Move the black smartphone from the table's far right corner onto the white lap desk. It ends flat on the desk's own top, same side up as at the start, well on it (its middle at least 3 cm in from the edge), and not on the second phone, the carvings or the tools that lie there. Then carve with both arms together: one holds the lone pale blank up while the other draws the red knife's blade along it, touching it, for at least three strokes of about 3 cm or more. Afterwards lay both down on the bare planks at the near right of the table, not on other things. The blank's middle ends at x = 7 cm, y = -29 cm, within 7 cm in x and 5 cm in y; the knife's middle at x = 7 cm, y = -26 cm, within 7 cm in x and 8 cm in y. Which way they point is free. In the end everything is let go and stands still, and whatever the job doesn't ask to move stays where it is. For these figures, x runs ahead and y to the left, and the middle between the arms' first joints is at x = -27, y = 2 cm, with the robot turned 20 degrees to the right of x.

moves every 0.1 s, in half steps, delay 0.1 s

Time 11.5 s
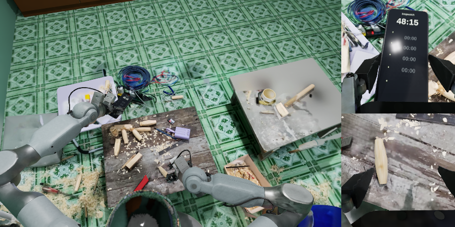C561 R504781321477590536581497559092e609706273 L427765407527577558590500457071e363679288

R492516473485494489500 L436490503500486498490e486484479
R492516471485494491500 L432492504500486500490
R492516473485496491500 L428492506502486500490
R492518471483496489500e468464551 L428492506502484500490
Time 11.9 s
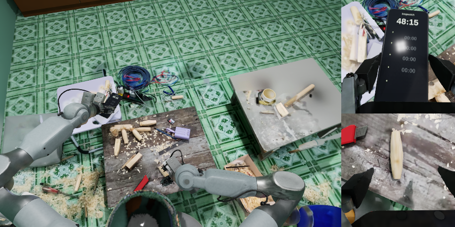C561 R499783315479594526577499564092e603702283 L413764407521577560594500466071e360677284

R501512484491498493500e479456538 L428492506502484498490
R516508501 L430492506502486498490
R522508500498502494500 L428492506502486500490
R518508497498504496500e499462510 L430494506502484500490
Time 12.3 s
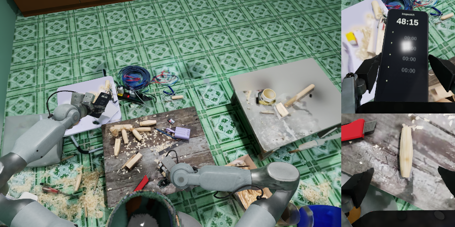C561 R496784313481596521575500567092e599696290 L399764408515577562597500476071e357677279

R516506499e497452514 L430502506500484498490
R520506500 L430510506500484498490
R510504497 L430518504502488500490
R508504497e491452515 L432526504502492500490
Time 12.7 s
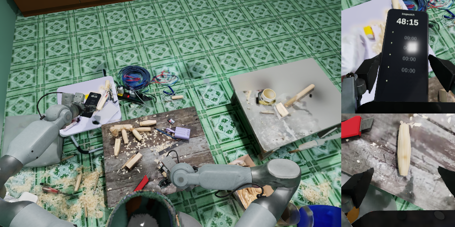C561 R497784313482596521575500566092e598691292 L385766408509577563599500486071e356678277

R504502500e488438521 L436534501e500500502
R504498504 L438536503e502500506
L442542505
Re485450515 L448544506
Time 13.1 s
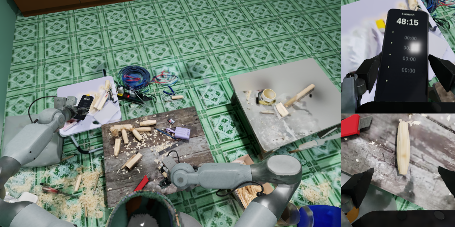C561 R498785313483596520576500565092e597685294 L373773408508577564599500489071e356679277

Re482440520 L448550502
R504500504 L448548504
L448548504
Re483458513 L448548504
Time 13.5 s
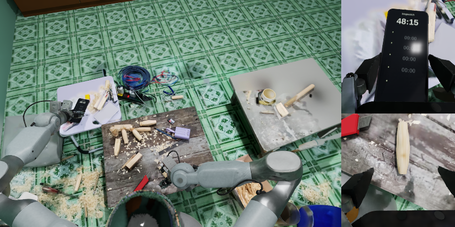C561 R498785313483596520576499565092e595680296 L363784408508577564599499489071e358682280

Re479448516 L448550504
R502498504 L450552504
L468530503
L472526502
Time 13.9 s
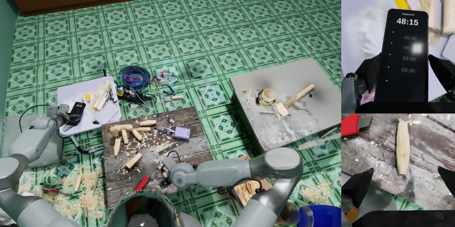C561 R498785313483596520576500565092e593675297 L355794408507577563599500489071e361687285

Re481460512 L479528508
Re481458512 L476534504
R504500504 L482516503e506522503
L490512503e504520500
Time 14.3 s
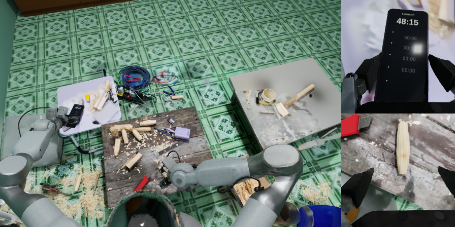C561 R498785313483596520576499565092e591670298 L350800408507577563599500489071e363691287

L497512506
Re483468507 L498516504
Re481464510 L500512506
L501508508
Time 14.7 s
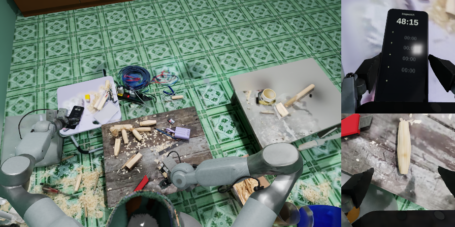C561 R498785312483596520576500565092e590668299 L349804408507577563599500489071e364695288

L501508508
L500508506
L500508504
Re486478505 L500502506
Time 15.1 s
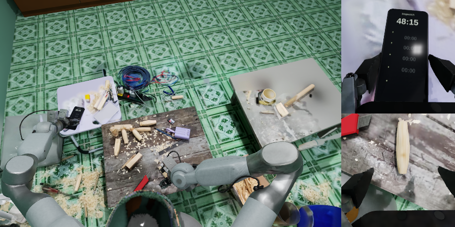C561 R498785313483596520576500565092e589667299 L349807408507577563599500489071e366697289

Re488480505 L503496508
L503494508
L502494506
L502494506
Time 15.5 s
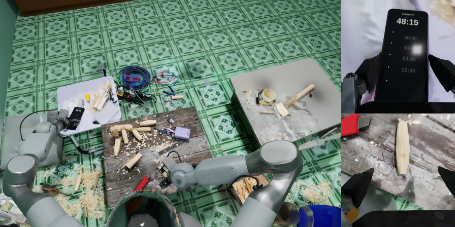C561 R498785313483596520576500565092e588664300 L349808408507577563599500489071e366697289

L502496504
hold
hold
hold
